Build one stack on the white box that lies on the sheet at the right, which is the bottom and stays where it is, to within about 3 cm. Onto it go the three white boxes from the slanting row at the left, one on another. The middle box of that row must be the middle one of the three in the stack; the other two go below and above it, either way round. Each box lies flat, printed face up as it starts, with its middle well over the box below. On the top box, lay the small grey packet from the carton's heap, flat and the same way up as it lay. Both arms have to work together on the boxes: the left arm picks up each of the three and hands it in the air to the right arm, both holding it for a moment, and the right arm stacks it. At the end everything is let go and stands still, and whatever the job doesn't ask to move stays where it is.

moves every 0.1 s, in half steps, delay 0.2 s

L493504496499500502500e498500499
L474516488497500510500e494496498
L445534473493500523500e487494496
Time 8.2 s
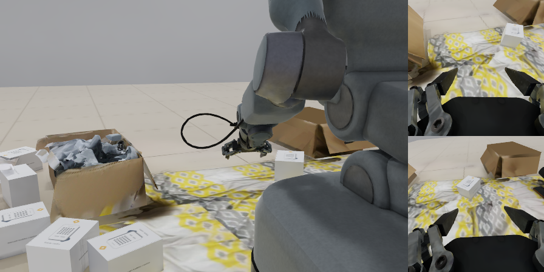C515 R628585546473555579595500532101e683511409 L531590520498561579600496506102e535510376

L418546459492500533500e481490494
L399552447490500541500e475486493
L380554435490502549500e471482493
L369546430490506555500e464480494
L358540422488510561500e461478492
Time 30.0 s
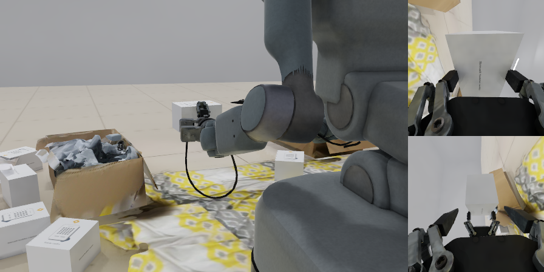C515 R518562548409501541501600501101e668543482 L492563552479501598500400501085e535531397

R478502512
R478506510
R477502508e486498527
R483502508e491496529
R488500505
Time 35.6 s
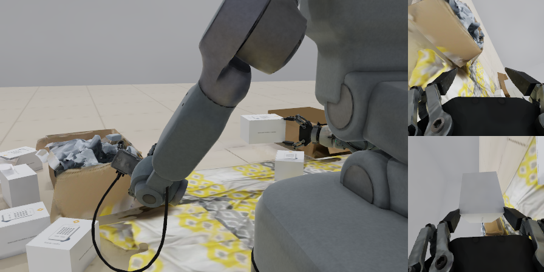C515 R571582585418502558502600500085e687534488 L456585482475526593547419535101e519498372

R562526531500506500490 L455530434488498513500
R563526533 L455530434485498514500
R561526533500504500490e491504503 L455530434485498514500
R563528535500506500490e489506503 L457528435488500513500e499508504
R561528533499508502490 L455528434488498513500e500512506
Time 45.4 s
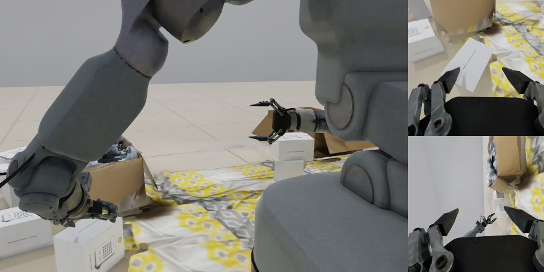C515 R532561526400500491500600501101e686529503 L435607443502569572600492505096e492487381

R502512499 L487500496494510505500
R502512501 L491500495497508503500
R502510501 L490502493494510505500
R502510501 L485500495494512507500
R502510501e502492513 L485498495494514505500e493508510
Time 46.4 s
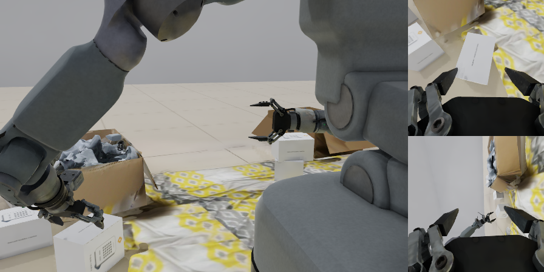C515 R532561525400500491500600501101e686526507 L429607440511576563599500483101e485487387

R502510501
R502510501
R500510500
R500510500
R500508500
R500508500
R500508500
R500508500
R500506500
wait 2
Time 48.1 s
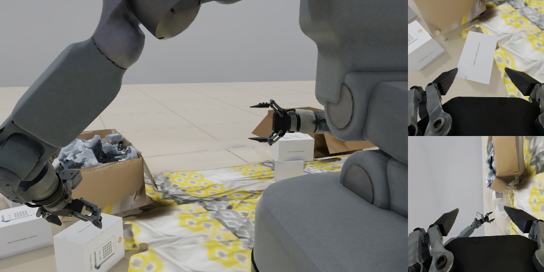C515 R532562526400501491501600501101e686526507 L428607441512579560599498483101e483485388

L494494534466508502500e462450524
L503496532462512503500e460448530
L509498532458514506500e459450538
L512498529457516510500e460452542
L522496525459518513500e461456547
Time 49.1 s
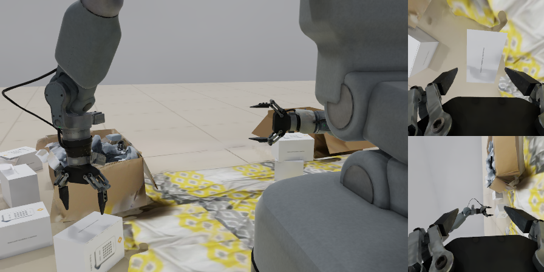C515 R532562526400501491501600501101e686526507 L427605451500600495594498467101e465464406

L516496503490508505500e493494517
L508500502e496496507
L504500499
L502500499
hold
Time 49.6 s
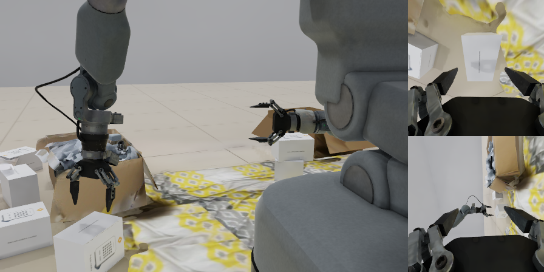C515 R532562526400501491501600501101e686526507 L429604453493599485592501460101e462462413

L503502497
hold
R521500513 L504520501484500506500
R541500525500498500500 L505538504471502512500
R552500536 L500548500476504510500
R549496540502498501500 L494552477484502506500
R549496538 L485550460488502505500
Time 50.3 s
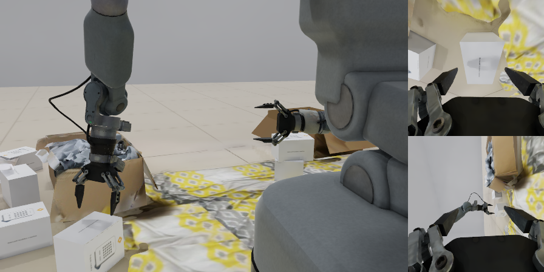C515 R537563528401501490501600501101e689524508 L431609456488596475592501460101e457461427

R549498540502498499500 L486550464493502502500
R530498526e513472527 L488538471e500514569
R511496514e503478526 L490524478e502508557
L490510485498502501463
L493502489498500501463
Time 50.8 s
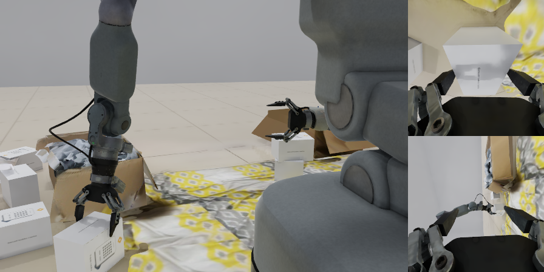C515 R547563535401502489501600502101e693519511 L430621452487594470592500460101e455463451

R501496502 L496500493499500502473
R501496502 L497498495500500500477
L499498496500500500477
L499498496500500500477
R499496502
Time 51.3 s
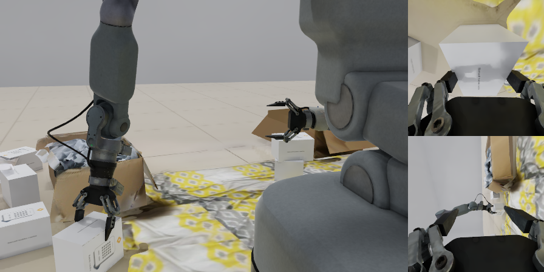C515 R547563535401502488502600502101e693518512 L429622451486594470591500459088e455463453

L499500496
L499500496
L499500496
L499488496
L499478496
L511458497e498470458
Re497488516 L521450500e500468437
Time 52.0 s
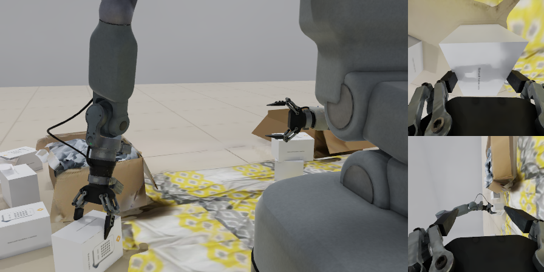C515 R547562535401502488501600502101e693517513 L428620450486594470591500459088e455462451

Re498486520 L524460503
L523468507
L519470508
L520478510e500462529
L505476504
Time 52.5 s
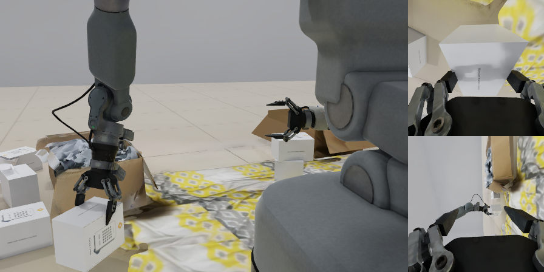C515 R547562535401501488501600502101e693516515 L432610449486594469591500459088e455456437

Re497490516 L506482495
Re497488518 L508486494
L506486500e502472542
L504486501e502472549
L504486495
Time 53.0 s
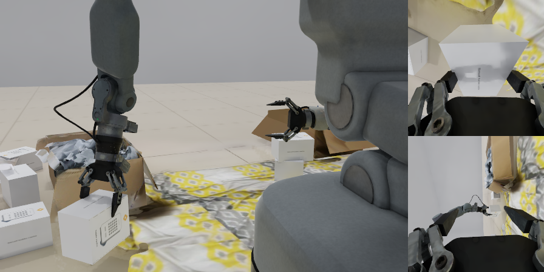C515 R547562535401501488501600502101e693514517 L434605450487594470592500460088e455449443

L507492492
L504496495
Re497494510 Le501494517
Re497494510 Le501496517
hold
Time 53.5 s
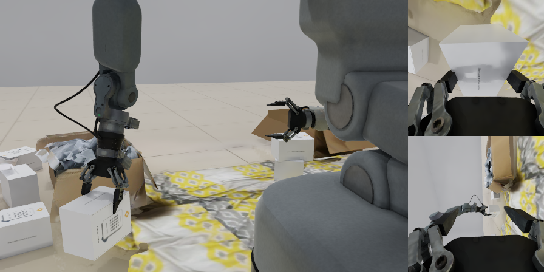C515 R547562535401501488501600502101e693514517 L435603450486594470591500459088e456445449

hold
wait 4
L509502498501494498490e500504494
L539510495502480488490e498512479
L581520495506464475490e497524455
L616526510511448464490e496536436
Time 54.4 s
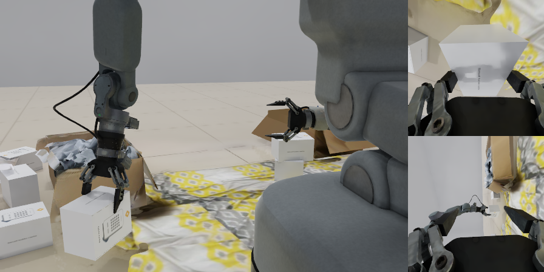C515 R547562535401501488501600502101e693513518 L437603449490595469593498463088e456445449

L649524538516438453490e499550427
L675510579522432440490e503564421
L686486626529430429490e508578425
L676456667535432425490e514590433
L653422694540436420490e521600444
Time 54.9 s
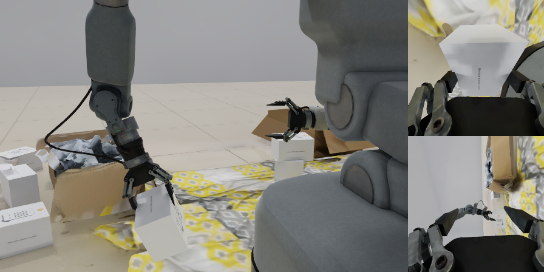C515 R547562535401501488501600502101e693513518 L476607461544589492590457510088e456457433

L619388704546442422490e525602457
L578368694547448426490e527598473
L545364666545456432490e527590485
L518378629539466445490e526578497
L502406590529476459490e520558502
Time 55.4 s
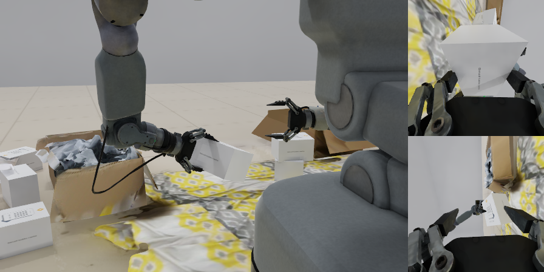C515 R547562535401501488501600502101e693513518 L509580510579532552527405516088e461481421

L497440551518486474490e513536504
L496476520507494490490e506516502
L499494504
L499496502
L499496504
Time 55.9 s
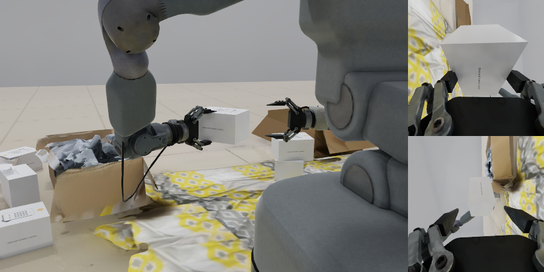C515 R547562535401501488501600502101e693513518 L509564526574501567501400501088e465492421

L501496504
L501494502
L499494502
L501496502
L501496502
L499496502
L499496502
L499496502
L501496502
L501496502
L501496502
L499496502
R476504491500490500500 L499496502
R452510479500480500500 L499496502
R462506487500486500500
R471508493500494500500
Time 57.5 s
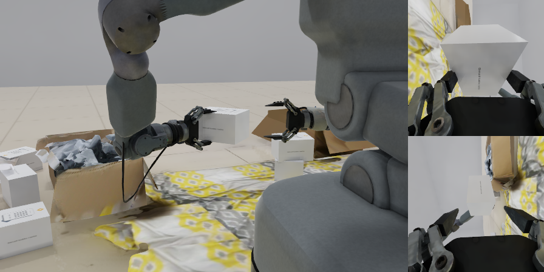C515 R544563534401501484501600502101e690514520 L509564526574501567500400501088e465492421

R467510490500494500500
R469504486500494500500e468498524
R475502493e477492522
R476502495
R475502493
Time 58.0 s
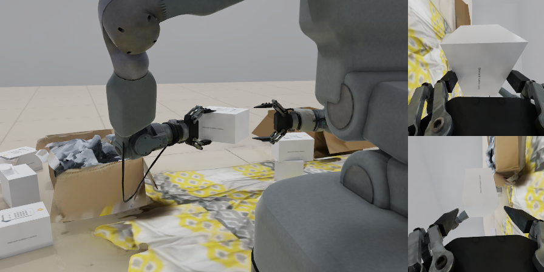C515 R536564531403501477500600501101e681516524 L509563526574501567500400501088e465492421

R481502494
R487502496
R487502496e485494514
R485502495e485492516
R483502493
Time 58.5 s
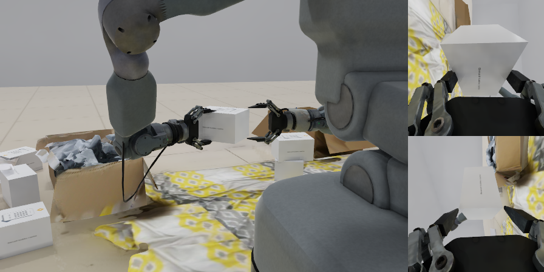C515 R531564530403501477501600502101e678517526 L509563526574501567500400501088e465492421

R487502496
R492502498500500500463
R498502501500500500463
R498502499501500498473
R498504499501500498475
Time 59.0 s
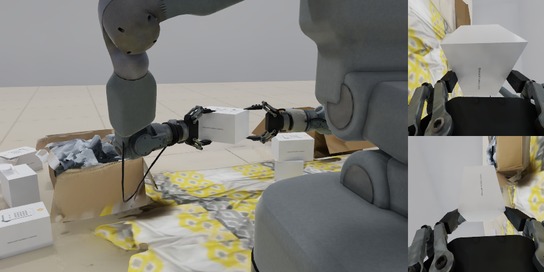C515 R529563529403500477500600502091e676516528 L509563526574501567500400501088e465492421

R498504499501500498475
R500504500500500500475
hold
hold
hold
hold
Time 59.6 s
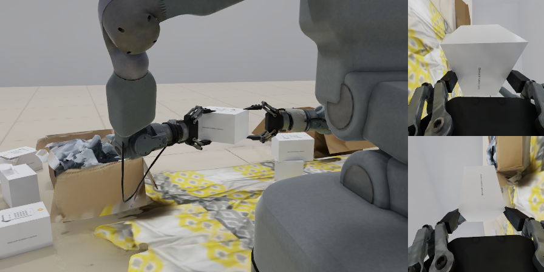C515 R529563529403500477500600502090e676516528 L509563526574501567500400501088e465492421

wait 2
L502498501500500500514
L502498501500500500514
L502500499500500500512
L499504498
L497506497
L497506497
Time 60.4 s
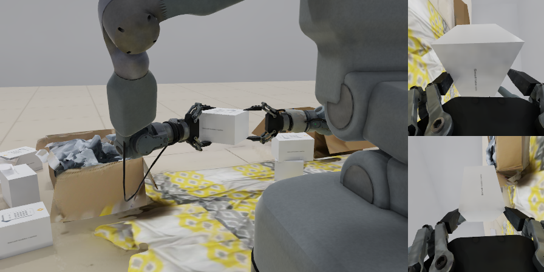C515 R529564529403501477500600501090e675516528 L510562526574500567500400500101e465492421

L497506497
L482506484
L467506471
L449510460
L442514456496498505500
R520504523501512498490e522490496 L434524462488488513500e478442504
R540506541500524500490e545492482 L430532469481482521500e472418508
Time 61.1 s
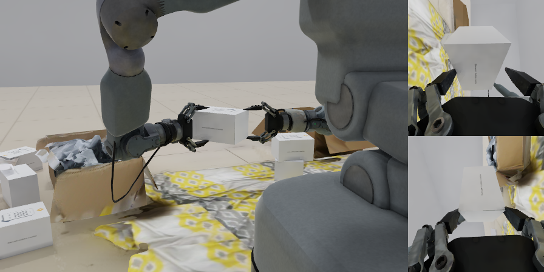C515 R528564529403501477500600501090e676516527 L504561521574499567499400499102e464488421

R544498540499528504490 L441540466476482524500
R540494533497526503490 L442538470476480524500
R541490537497526503490 L442534470476480524500
R542490542499528504490 L442536470474480524500
R541492539498528506490 L446540465472480523500
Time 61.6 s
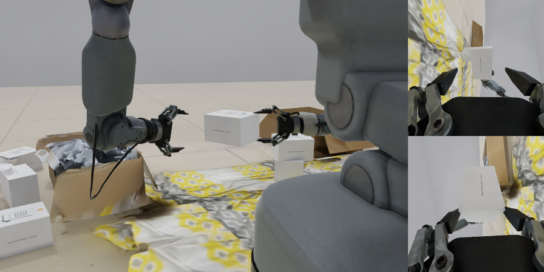C515 R539568540400504499504600502090e686515522 L485566516558522578516402515102e458468425

R541494537498526506490e531510459 L444538464474480524500
R541492539501526504490e529510459 L442536464475480522500
R541492544501528504490 L441536466475480522500
R541494544499528504490 L439534467476480524500
R542494542499528504490 L439532467476480524500
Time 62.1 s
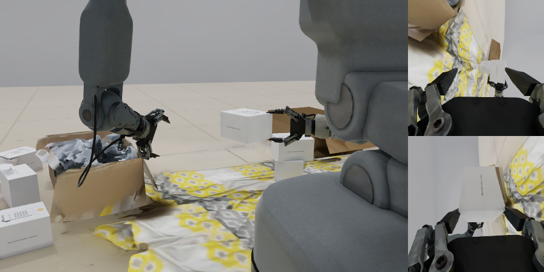C515 R552570553403503525504600501090e694516513 L468573511534547581530413538102e456450439

R540492541500528506490 L438532469474478524500
R540490541500526506490 L438530471477478522500e507470498
R542494542501526504490 L438526471479478523500e505478483
R543494544501528504490e509516463 L433526474479476523500
R542494542501528504490e505518462 L436524477479478523500
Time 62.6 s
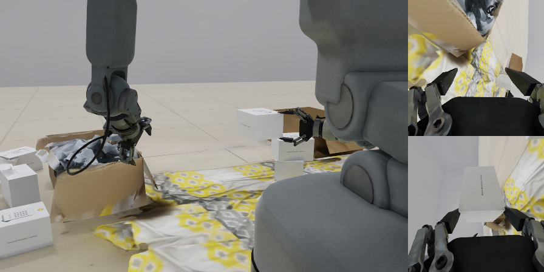C515 R564572565413503550504600500090e698517507 L451580505506567574537430561102e457440445

R541496544501528504490 L434524476478478525500
R539494545501528504490 L435522479479478523500e501502469
R539492545503528503490 L435522481479478523500e499512460
R541494544503528503490 L431522479481478523500
R541494544501528504490 L433522480481478523500
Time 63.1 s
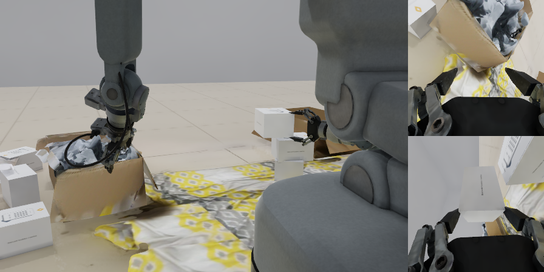C515 R578575578429503571504600499090e699520499 L434586499476578557535452581102e457439442

R541496546501526504490 L431522479481478523500
R541494546503526503490e482528468 L429522479481478523500e496554463
R543496546503528503490e477532464 L428522476478476525500e496568459
R545500545501530504490 L427520480480474525500
R523496528501516502490 L432516484483478522500
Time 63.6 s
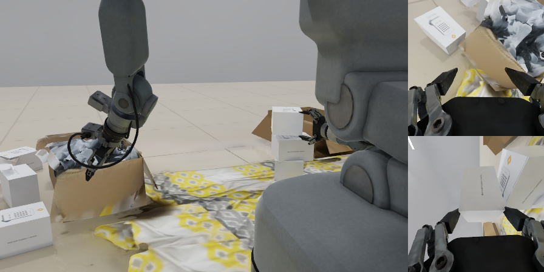C515 R590576590450503586503600499090e697525494 L417593494450579535525475594102e456448435

R502488509 L438512484486482519500
R492486500 L446510484489484517500
R492484500e494508486 L466506488493488510500
R492484500e494510484 L474504490494490507500
R494488500 L470504489493492508500
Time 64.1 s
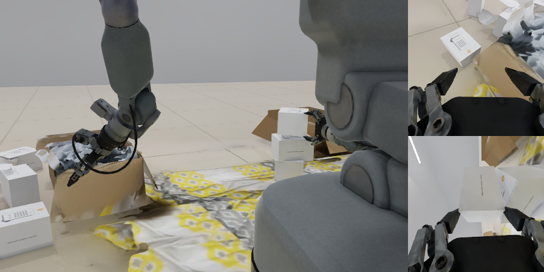C515 R595578594459503591503600498090e694528491 L405597490433573515513491599102e457467428

R492488500 L473508486493492508500
R490486499 L475506484493492508500
R490486499 L477504487494492507500
R492486500 L479506485494494505500
R492486500e494508486 L480506484494494507500
